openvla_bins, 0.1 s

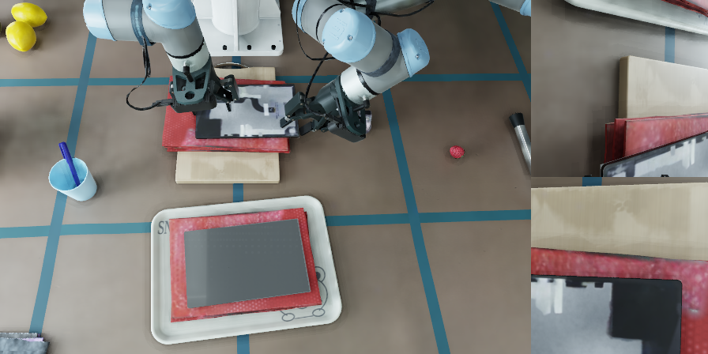R -126 -159 888, 11 41 91, -99 9 8, 81. L 64 -116 871, -63 34 70, -77 -23 -59, 60. Camera 799, 5 -41 -91

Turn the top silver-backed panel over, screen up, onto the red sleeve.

128 128 128 128 128 128 233 129 124 129 128 122 131 175
